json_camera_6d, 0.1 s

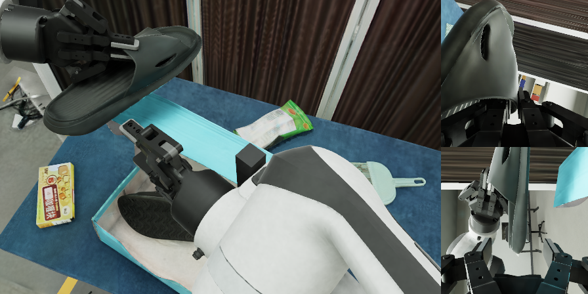R -110 -1 531, -71 -53 46, 7 60 80, 60. L -139 -143 577, 98 10 17, 19 -73 -66, 8. Camera 859, 0 -54 -84
{"right": {"position": [-0.110, -0.001, 0.531], "rotation": [0.701, -0.598, 0.389, 0.070, 0.601, 0.796], "gripper": 0.060}, "left": {"position": [-0.139, -0.143, 0.577], "rotation": [-0.061, -0.676, 0.735, 0.190, -0.731, -0.656], "gripper": 0.008}}

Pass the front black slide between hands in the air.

{"right": {"position": [-0.113, -0.011, 0.544], "rotation": [0.710, -0.596, 0.374, 0.074, 0.591, 0.803], "gripper": 0.060}, "left": {"position": [-0.139, -0.143, 0.577], "rotation": [-0.062, -0.675, 0.735, 0.190, -0.731, -0.656], "gripper": 0.000}}
